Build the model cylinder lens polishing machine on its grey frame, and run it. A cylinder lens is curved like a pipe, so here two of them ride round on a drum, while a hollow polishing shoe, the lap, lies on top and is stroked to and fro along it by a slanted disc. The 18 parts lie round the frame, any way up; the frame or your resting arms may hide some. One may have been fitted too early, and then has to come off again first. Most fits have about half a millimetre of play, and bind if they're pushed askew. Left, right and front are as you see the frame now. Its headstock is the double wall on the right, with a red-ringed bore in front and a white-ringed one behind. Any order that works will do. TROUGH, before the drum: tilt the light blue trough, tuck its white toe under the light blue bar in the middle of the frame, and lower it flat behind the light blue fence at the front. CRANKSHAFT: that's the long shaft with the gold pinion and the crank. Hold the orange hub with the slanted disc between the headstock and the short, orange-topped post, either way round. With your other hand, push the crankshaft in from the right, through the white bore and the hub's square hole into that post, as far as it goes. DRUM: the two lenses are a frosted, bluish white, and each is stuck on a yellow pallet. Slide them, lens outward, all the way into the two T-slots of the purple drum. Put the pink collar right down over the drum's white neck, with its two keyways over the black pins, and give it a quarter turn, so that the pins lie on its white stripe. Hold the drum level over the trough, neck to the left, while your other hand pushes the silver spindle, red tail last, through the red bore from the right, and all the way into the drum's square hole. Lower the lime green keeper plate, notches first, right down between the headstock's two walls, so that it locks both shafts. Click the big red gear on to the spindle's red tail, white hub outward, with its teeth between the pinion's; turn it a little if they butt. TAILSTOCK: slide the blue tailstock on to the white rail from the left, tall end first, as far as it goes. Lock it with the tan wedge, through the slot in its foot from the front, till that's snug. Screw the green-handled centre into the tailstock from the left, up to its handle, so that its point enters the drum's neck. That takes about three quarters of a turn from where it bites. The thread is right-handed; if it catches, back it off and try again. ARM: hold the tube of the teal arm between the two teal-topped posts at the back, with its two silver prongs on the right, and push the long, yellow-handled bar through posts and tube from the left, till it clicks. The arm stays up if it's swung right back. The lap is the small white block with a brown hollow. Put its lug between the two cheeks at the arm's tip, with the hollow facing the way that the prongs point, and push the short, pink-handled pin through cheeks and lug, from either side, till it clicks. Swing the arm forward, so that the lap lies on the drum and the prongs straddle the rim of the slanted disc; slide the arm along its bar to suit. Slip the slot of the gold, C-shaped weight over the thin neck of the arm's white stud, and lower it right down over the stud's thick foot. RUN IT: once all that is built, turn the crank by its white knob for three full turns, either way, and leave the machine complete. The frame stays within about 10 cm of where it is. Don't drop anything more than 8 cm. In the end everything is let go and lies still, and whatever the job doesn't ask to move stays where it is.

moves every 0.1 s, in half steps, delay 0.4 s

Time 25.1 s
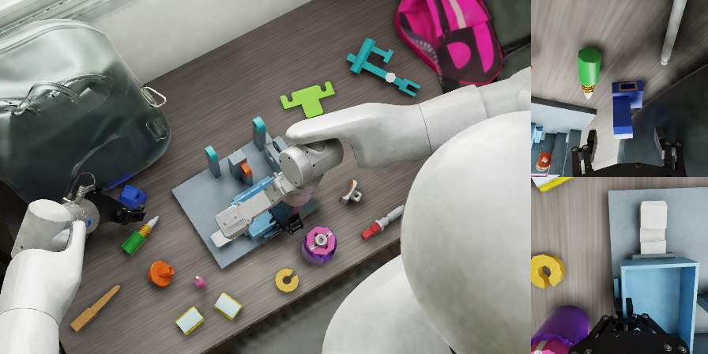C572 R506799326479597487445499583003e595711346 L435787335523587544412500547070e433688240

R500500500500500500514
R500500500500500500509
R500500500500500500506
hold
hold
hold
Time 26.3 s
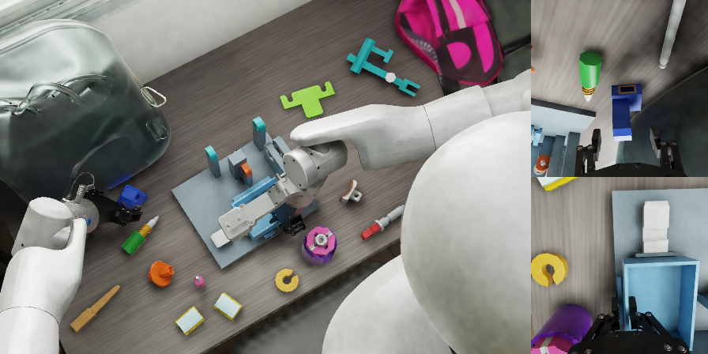C572 R507795326479597487444499583012e597709347 L435787334520590539410501545042e432687242

R536446526506490494500 L501498505489500507500
R539440532507488495500 L505500507490500506500
R527458525506492497500 L503500506494500503500
R529464529505492499500 L502500504
R545464531505490496500
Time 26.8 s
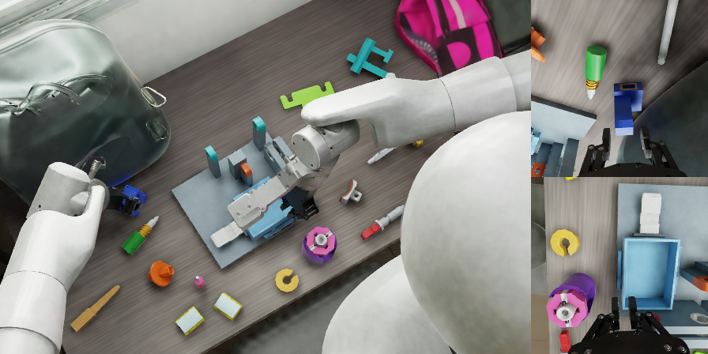C572 R513780330483598487438499578012e601700353 L436785336512596526410500543037e432683250

R555458541507490495500 Le498488508
R536468530505492496500 Le499486509
R539476532505492496500
R550476536505490496500
R561474543505490496500
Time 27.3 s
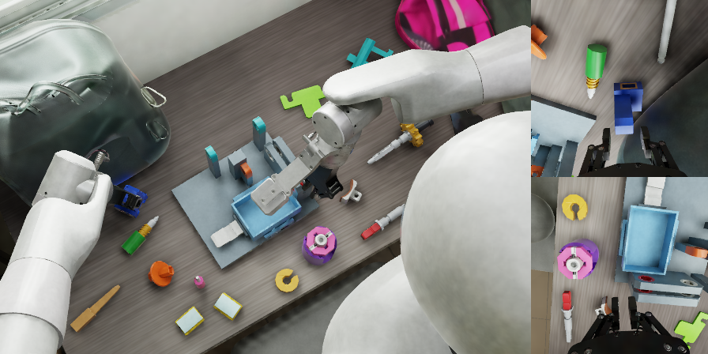C572 R523770336487599490431498572012e608689358 L437785336511597523409501542037e433683253

R542480531504492498500e531454502
R544486532505492496500e531454499
R552484542507490495500
R563484546507490495500
R546490532504494498500
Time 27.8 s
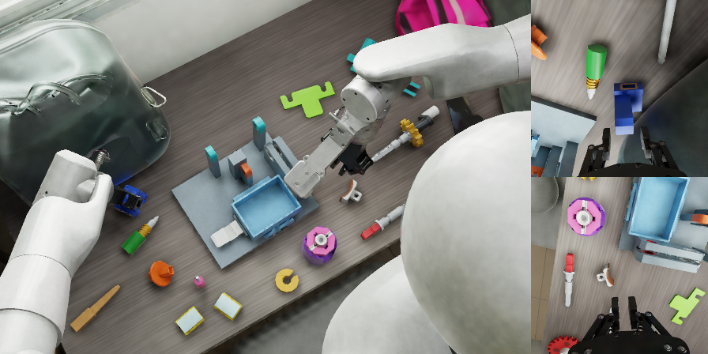C572 R534764343491599492425499566012e617679358 L436785336511597523410500543037e433682254

R546494532504494498500
R553498536505490496500e535468488
R557498538506492494500e533466487
R544494535505494496500
R536498526504494498500
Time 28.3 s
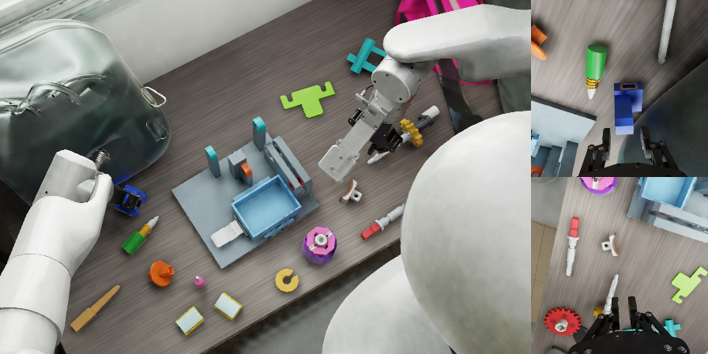C572 R546762352494600496419498559012e626671356 L436785336511597523410500543037e433681254

R532504521
R528504516502498497500 Le500490504
R521504515502496497500e506484497 Le499490506
R516502512e503484499
R513500514
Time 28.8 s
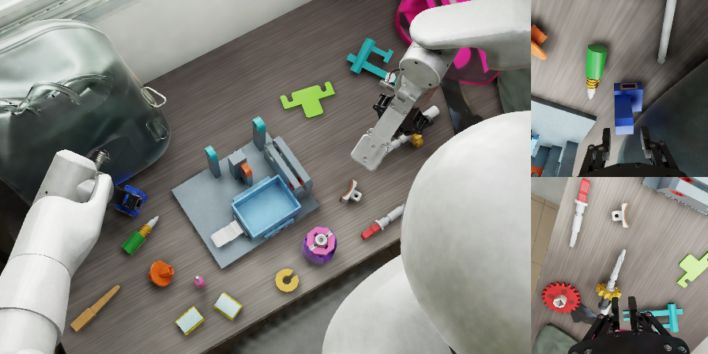C572 R557762359497600499416499553012e633667354 L436785336511597523410500543037e433681254

R512500512500500500500
R513502510501498498500
R513502510
R509502508
R506500506e500488500
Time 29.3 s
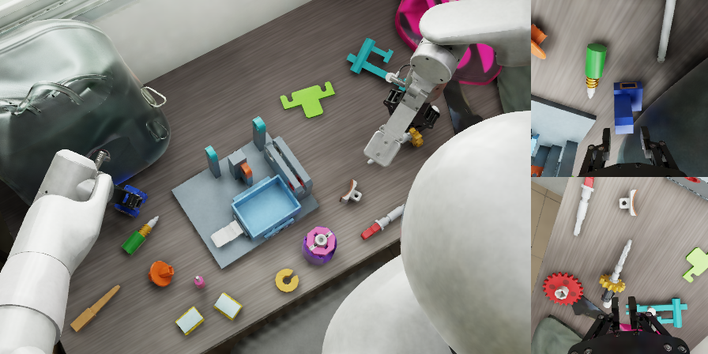C572 R561763361499600499414499551012e635665352 L437785337511597523410500543037e433680255

R505500503e497488501
R500498504
hold
hold
hold
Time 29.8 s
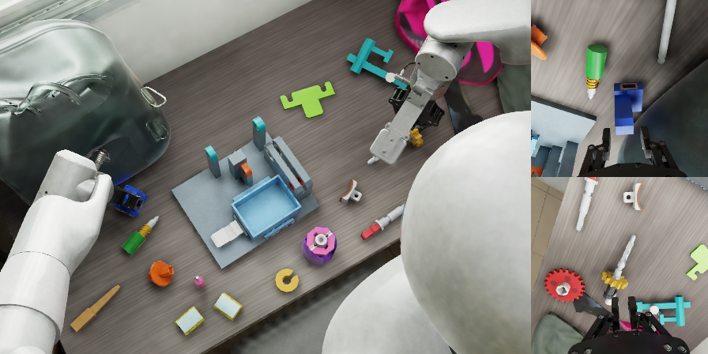C572 R563763362500600500414500551012e636664352 L436785336511597523410500543037e433680255

hold
L502518504
L503530506
L504534505
L502522501
L502520501
L502518501
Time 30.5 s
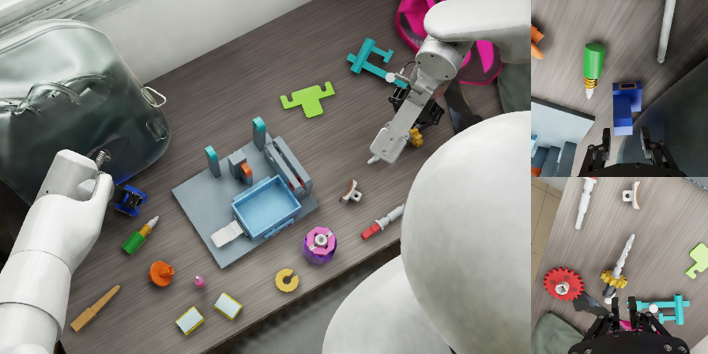C572 R562763362500600500414500551012e635663352 L437788338511597523410500543037e433681256

L502518501
L500516500
L500516500
L502516501
L502516501
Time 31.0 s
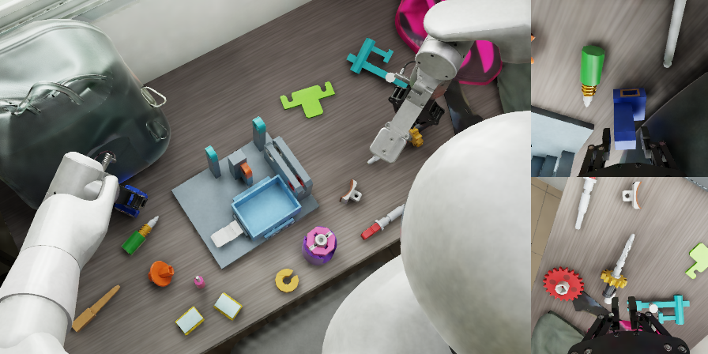C572 R562763362500600500414500551012e635663352 L437792339511597523410500543037e435684259

L501510498
L499504497
hold
hold
L499502497500500500463
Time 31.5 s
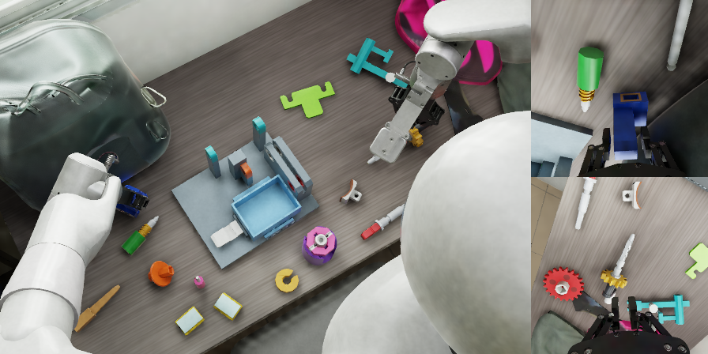C572 R562763362500600500414500551012e635663352 L438795339511597523410500543037e436686260

L499502497500500500463
L498500499500500500475
L498500499500500500477
L498500499500500500477
L498500499500500500477
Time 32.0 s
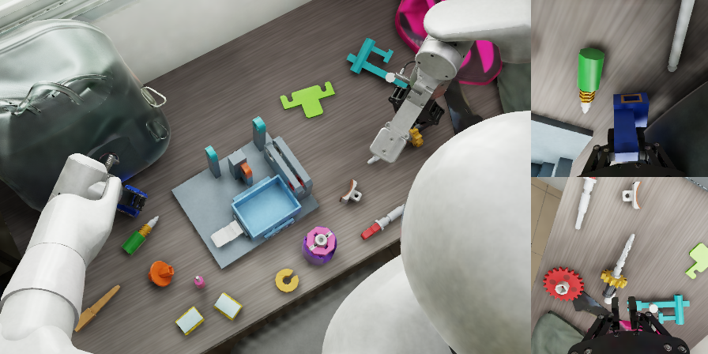C572 R562763362500600500414500551012e635663352 L438795339511597523410500543024e436685260

L500500500
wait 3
L500474500
L500448500
L511442497500486500490
L523452493502474501490
L539470481501470498490
L546482473501466498490
L550494469501466498490
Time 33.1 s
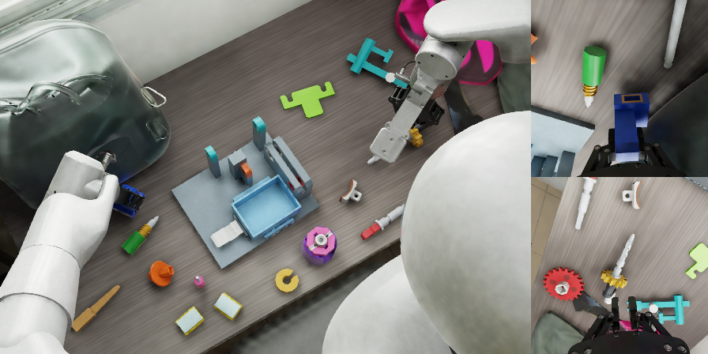C572 R562763362500600500414500551012e635663352 L438788338509597523408500539024e434684256

L553500469501466498490
L551506468501466498490
L553508469499466497490
L550510469499464497490e506520482
L549510471501464498490e508518486
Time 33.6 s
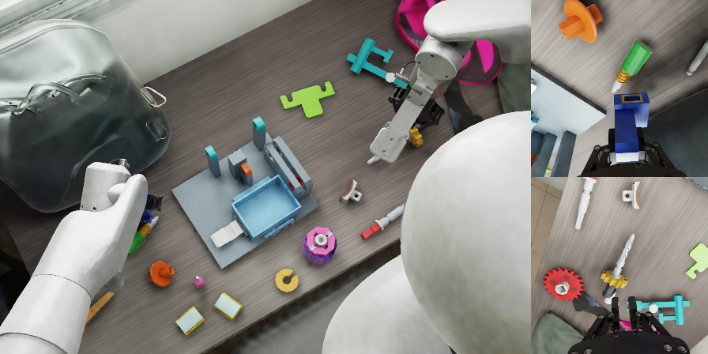C572 R562763362500600500414500551012e635663352 L448785331500597526400499505024e433688246

L547512467500466500490
L549514468500468500490
L535508483501482498490
L533506487499484497490
L526506487500478500490
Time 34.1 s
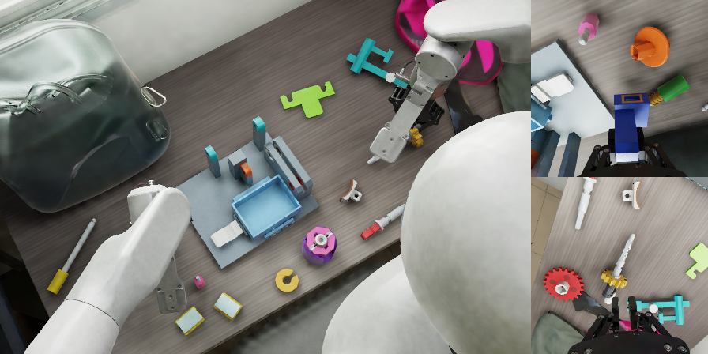C572 R562763362500600500414500551012e635663352 L458787324493597525403499475024e435694241

L534508485501482498490
L525504489501488498490
L518502492501490498490
L517500494501490498490
L517502494500490500490
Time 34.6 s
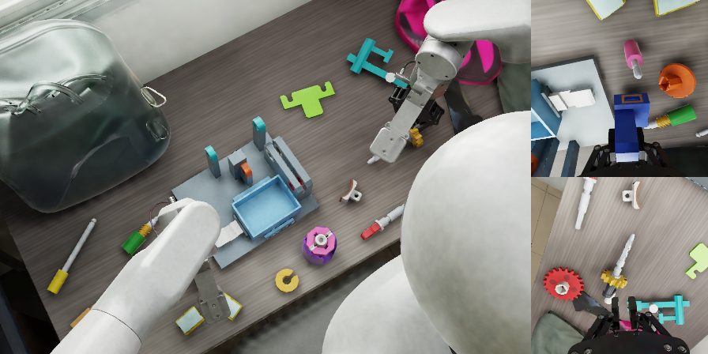C572 R562763362500600500414500551012e635663352 L465790319488597523410499457024e437699240

L517500494500492500490
L517500494499492497490
L515500495501492498490
L511500497e497494510
L507500500e496492511
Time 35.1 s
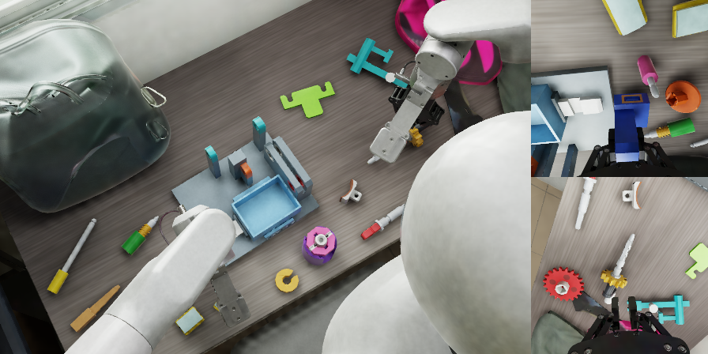C572 R562763362500600500414500551012e635663352 L469790317486596522414499449024e438701240

L501496503
L501498503
hold
hold
hold
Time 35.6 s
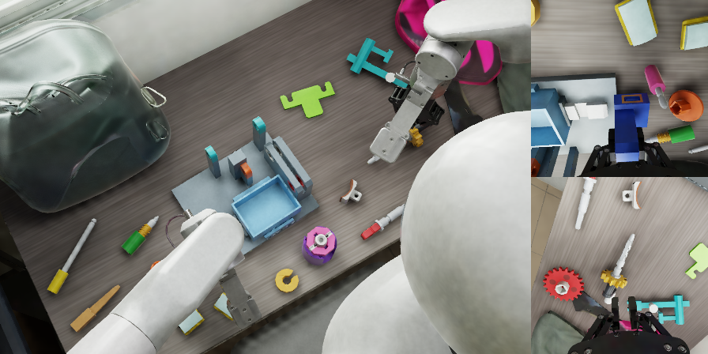C572 R562763362500600500414500551012e635663352 L470791316486596522416500446024e439701241

L505504503
L509510505
L512510507
L514506508
L512502507
L510500506e499494518
L509502505e496490519
L507500509
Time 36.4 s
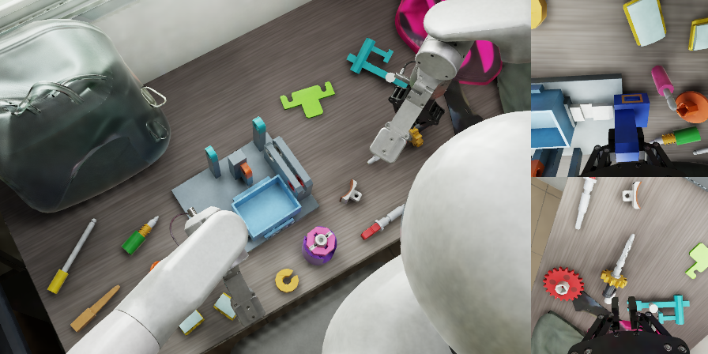C572 R562763362500600500414500551011e635663352 L473792318486596522416500446024e439701242

L509500508
L507500504
hold
hold
hold
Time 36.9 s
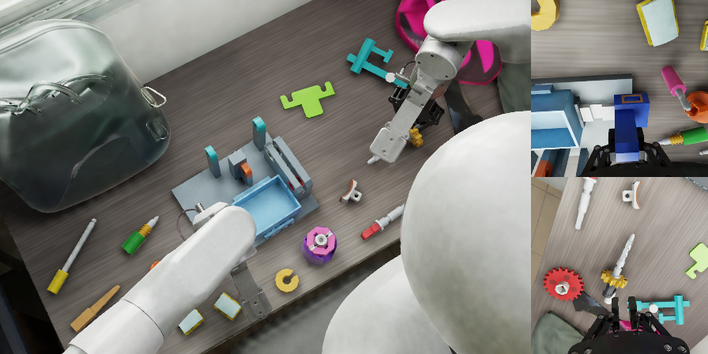C572 R562763362500600500414500551011e635663352 L475792319486596522416500446024e439701246

hold
L511500509
L521500515
L528500519
L523500516
L518500513e503492527
L515500511e498488527
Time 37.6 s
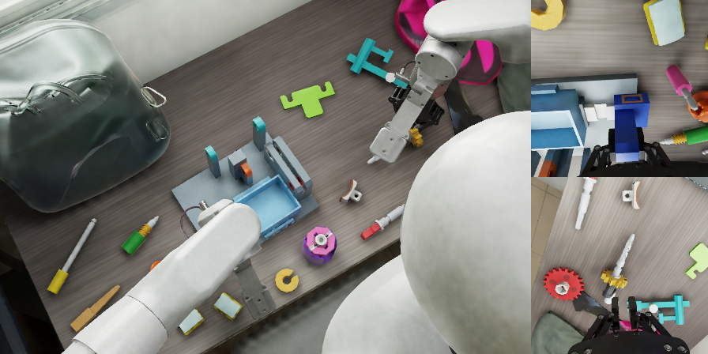C572 R562763362500600500414500551011e635663352 L478792321486596522416500446024e440702248

L513500510
L511500509
L509500508
L506500506
L507500504e497484521
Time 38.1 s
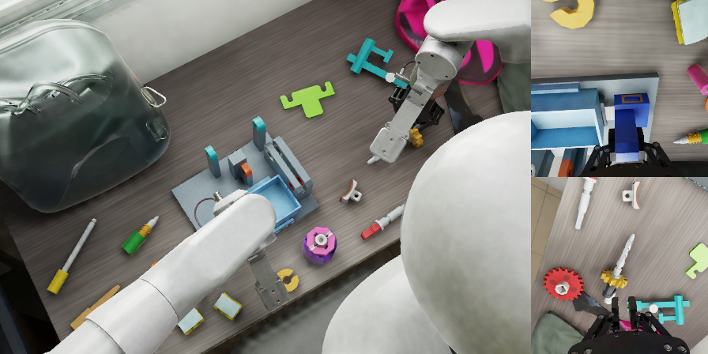C572 R562763362500600500414500551011e635663352 L482792324486596522416500446024e442702254

L509500505e498480524
L506500506
L502500504
L503500502
L503500502
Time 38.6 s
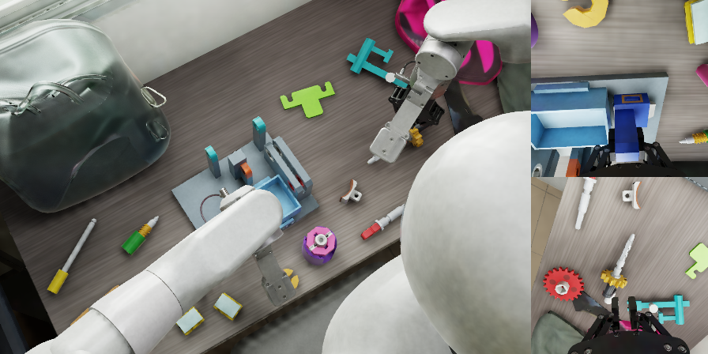C572 R562763362500600500414500551011e635663352 L484792325486596522416500445024e442702257

L503500502
L503500502
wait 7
L502500501500500500514
L500500500500500500509
L500500500500500500507
L497500498e497492505
L497500498e497492505
L496498500
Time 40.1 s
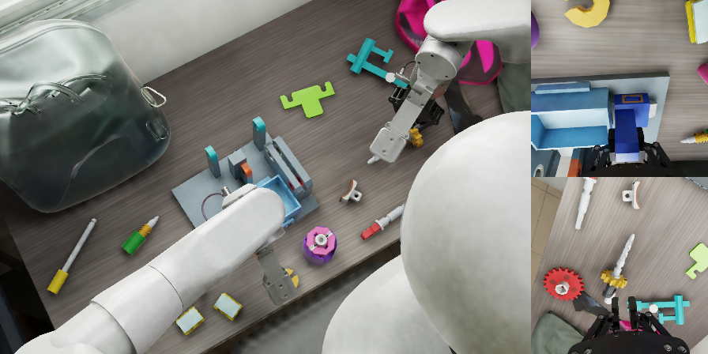C572 R562763362500600500414500551011e635663352 L485792326486596522416500446032e442700259

L497500498
hold
hold
hold
hold
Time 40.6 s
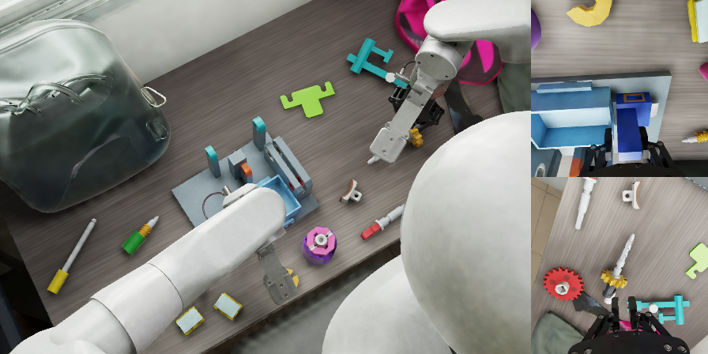C572 R562763362500600500414500551011e635663352 L484792326485596522416500446032e442699259

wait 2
L503478495
L507454488
L504438489501490498500
L497436489500480496500e481462501
L475440483501470494500e474452489
L453444477502464497500
L443458467500462496500
L445466468501464494500
L461480479500476496500e480458474
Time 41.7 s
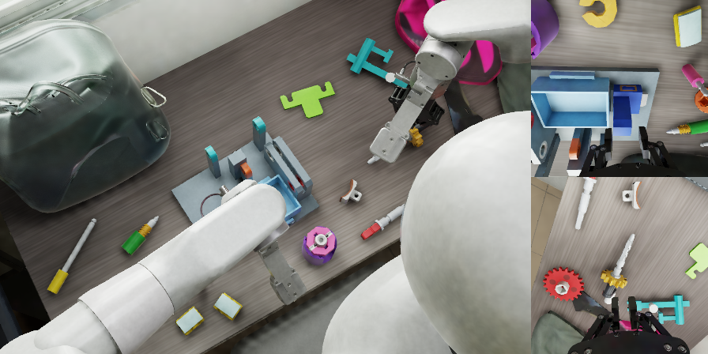C572 R562763362500600500414500551011e635663352 L484779321486597519424502435032e438693256

L459484478500476496500e483454478
L443482471499470497500
L454488475499476497500
L458490477500476496500
L447492471500468496500e490470457
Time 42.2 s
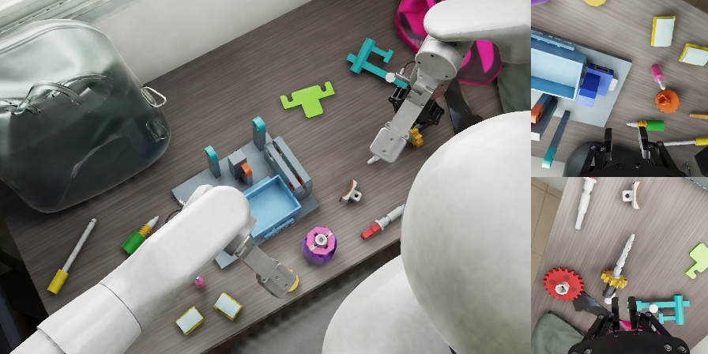C572 R562763362500600500414500551011e635663352 L472772314486598515446505416032e432685246

L456494476501476498500e492470470
L455496478501478498500
L447498471499470495500
L453498477499474497500
L453502477500474496500
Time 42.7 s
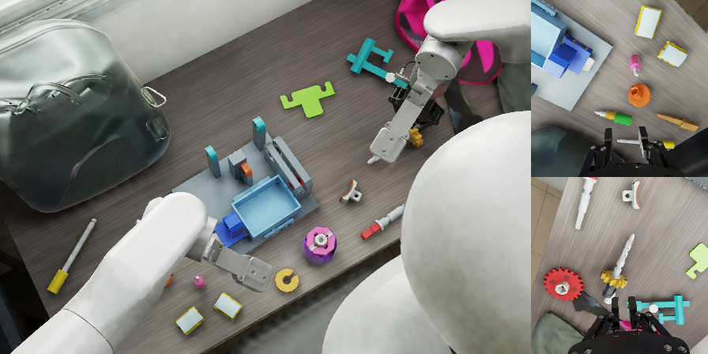C572 R562763362500600500414500551011e635663352 L459769307486598510470506405032e430678236

L446506469500468493500
L454504475499476497500
L456506476499476497500
L447510471500468496500
L451508476499474497500
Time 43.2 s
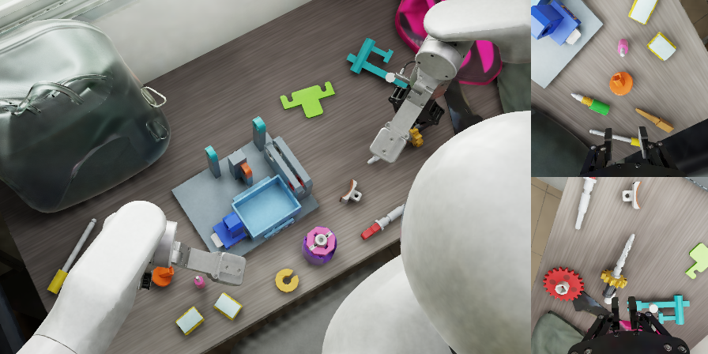C572 R562763362500600500414500551011e635663352 L448770300489599507493506400032e430675228

L456512476499476497500
L447518471500470496500
L455514474499476497500
L458518477499474497500
L451526473499468495500
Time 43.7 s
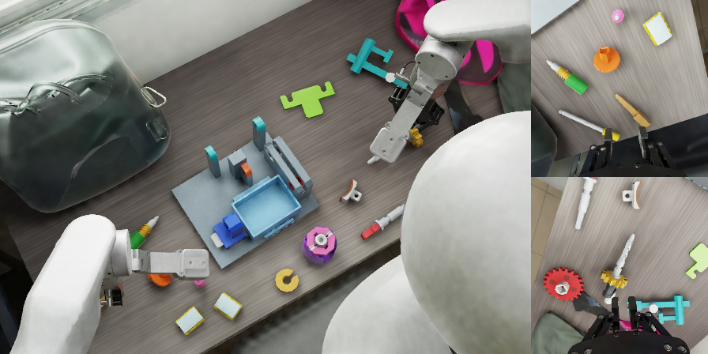C572 R562763362500600500414500551011e635663352 L436772294491600504518506402032e431673221

L457520475498476496500
L461526479499476497500
L458536477501468494500
L464530479499476497500
L474532485499480497500
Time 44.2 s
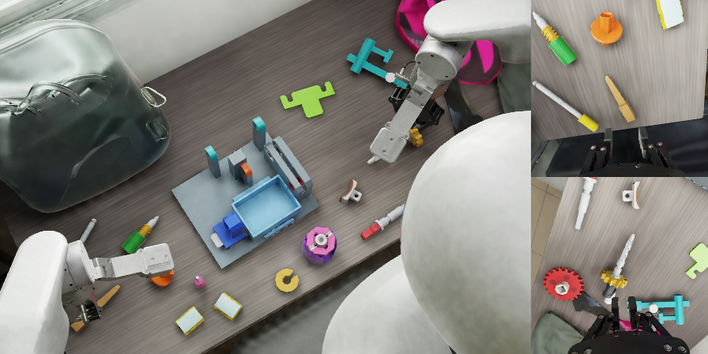C572 R562763362500600500414500551011e635663352 L426777288494600501538504408032e431673218

L480538491500478496500
L478540487498478496500
L486526492499486497500
L493522496499488497500
L497524498498490499500
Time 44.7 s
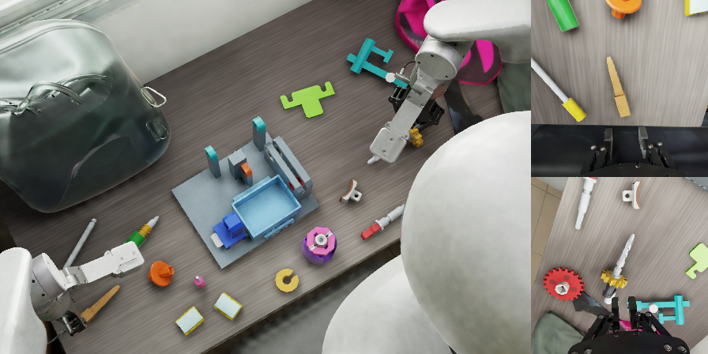C572 R562763362500600500414500551011e635663352 L418785284498600501558502419032e431675218

L498524499500492500500
L500518500501494498500
L498514499499494497500
L499514502498494499500
L499514502500494500500
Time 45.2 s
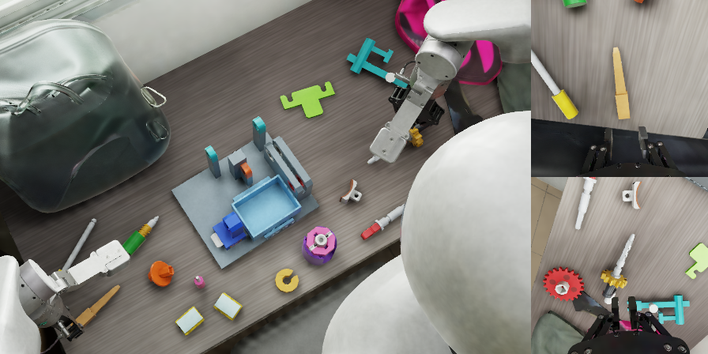C572 R562763362500600500414500551011e635663352 L416791283499600500567501426032e431678221

L500514500501494498500
L498510499
L500506500
hold
hold
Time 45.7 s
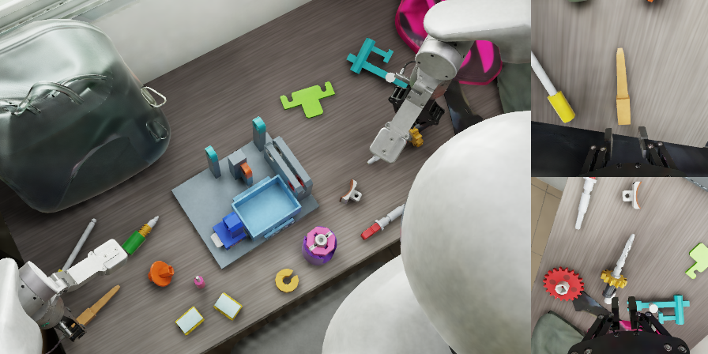C572 R562763362500600500414500551011e635663352 L415795282501600500571500430032e431680222

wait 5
L502516501
L502530501
L503532499
L500522496
L500518496
L501516498
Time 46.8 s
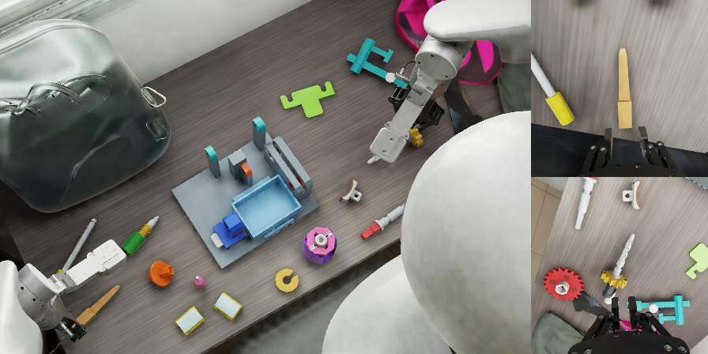C572 R562763362500600500414500551011e635663352 L415798283501600501571500430032e432681223

L502516497
L501516498
L500516496
L501514498
L502514497
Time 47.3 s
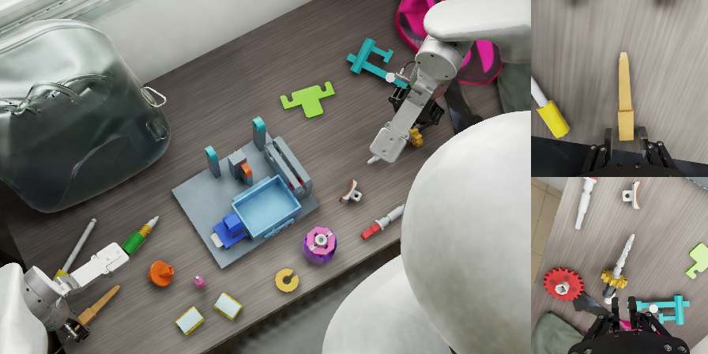C572 R562763362500600500414500551011e635663352 L415802283501600501571500430032e432684226

L501508498
L502504497
hold
hold
L501500498499500502468
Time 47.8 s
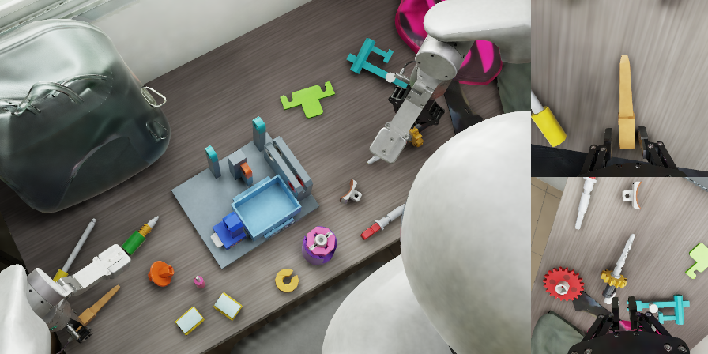C572 R562763362500600500414500551011e635663352 L415806283501600501571500430032e432685227

L501500498499500502468
L501500498500500500479
L498500499500500500483
L498500499500500500483
L498500499500500500483
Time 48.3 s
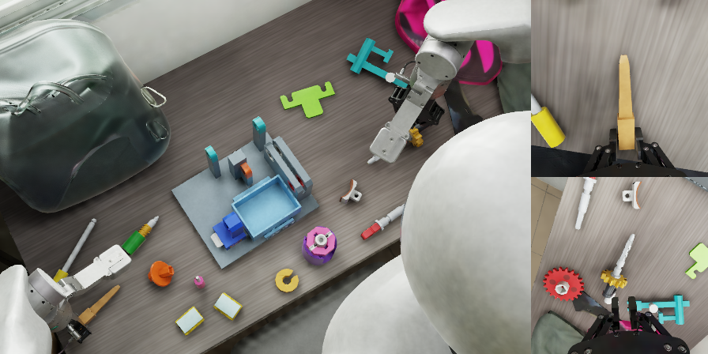C572 R562763362500600500414500551011e635663352 L415806282501600500571500430018e432685227

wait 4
L500472500
L500444500
L508420507502486501490
L522412510502472501490
L551418516502466501490
L574430520502464501490
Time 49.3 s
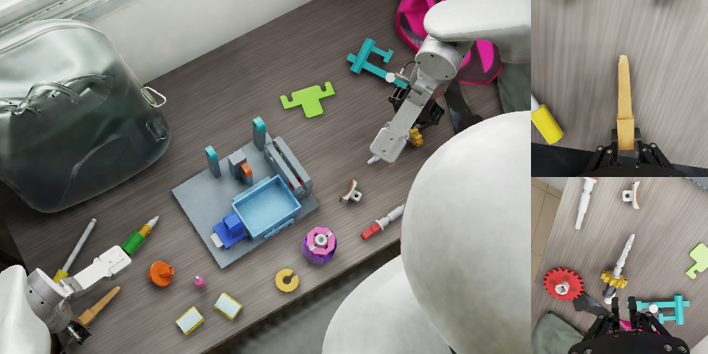C572 R562763362500600500414500551011e635663352 L416801281501600500571499430018e432683224

L581454520503470499490
L574470516501474498490
L567480512500476500490
L570486515500476500490
L577492515501476498490
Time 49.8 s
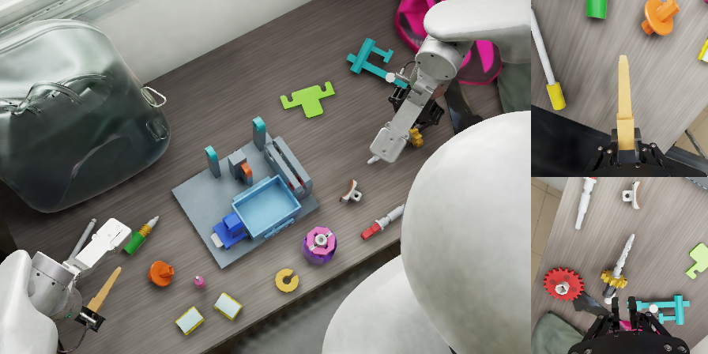C572 R562763362500600500414500551011e635663352 L428783284500600500589500454018e432677217

L575494514501478498490
L575498511501478498490
L574498513500478500490
L571500514500478500490
L575504514500476500490
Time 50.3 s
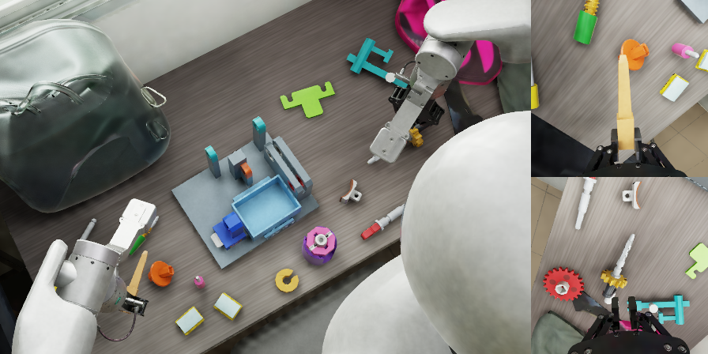C572 R562763362500600500414500551011e635663352 L445780287500600501597500477018e433681218

L576508512500476500490e498518536
L574508513501478498490e497512540
L568510514500478500490
L573514515501476498490
L575514511501478498490
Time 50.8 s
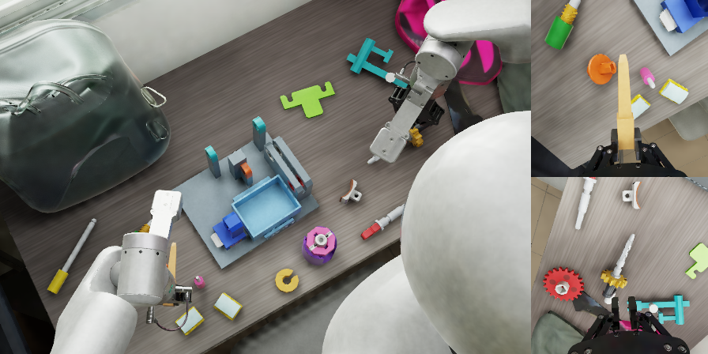C572 R562763362500600500414500551011e635663352 L463781290500600500600500500018e434688223

L574520508498478499490
L576524509499476497490
L571526509499476497490e515532546
L565532508498476499490e517528547
L557534510500480500490
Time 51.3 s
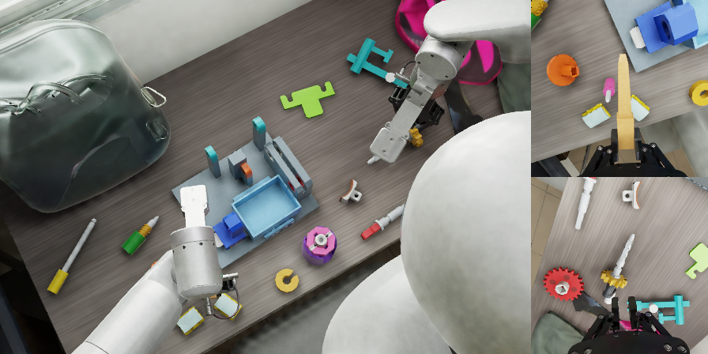C572 R562763362500600500414500551011e635663352 L479784294499600501597501523018e436695232

L550532506500482500490
L537526503500486500490
L527524502500488500490e507506527
L516526500498490499490e503498527
L508522502500492500490
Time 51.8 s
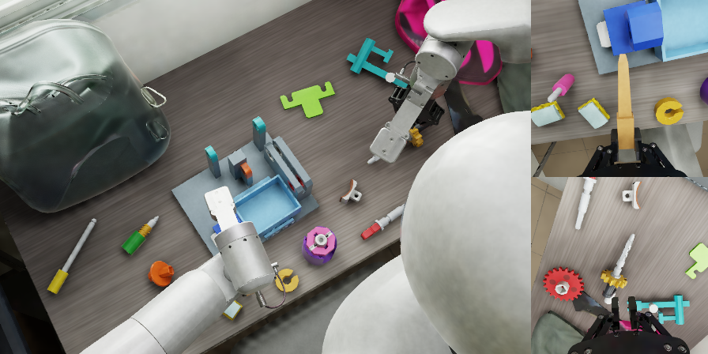C572 R562763362500600500414500551011e635663352 L494792296499600501590500543018e440703242

L507516504500494500490
L509514501500496500490
L509512501500496500490e501496519
L509512501500496500490e500492521
L504510505500496500490
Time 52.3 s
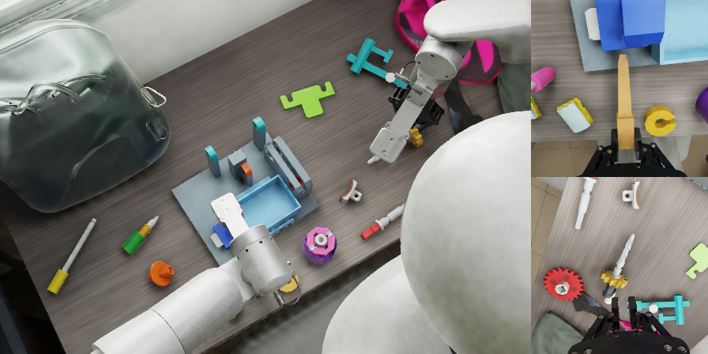C572 R562763362500600500414500551011e635663352 L498798296499600500586500551018e442706246

L506512501500494500490
L504508500
L504502500
hold
hold
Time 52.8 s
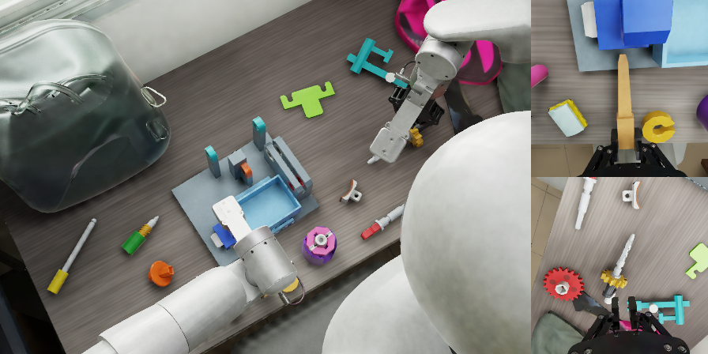C572 R562763362500600500414500551011e635663352 L499801297499600500584500555018e443706249

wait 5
L496502507
L489506515
L487504518
L490500517
L493500517
L492500514e494486515
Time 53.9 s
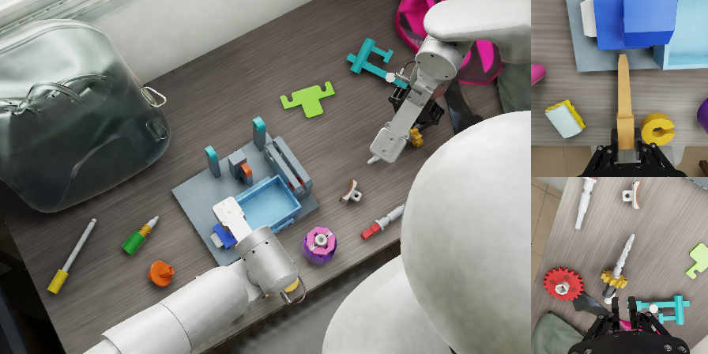C572 R562763362500600500414500551011e635663352 L498802298499600500584500555018e444706250

L494500510e494484515
L491500511
L491500511
L494500506
L498500503
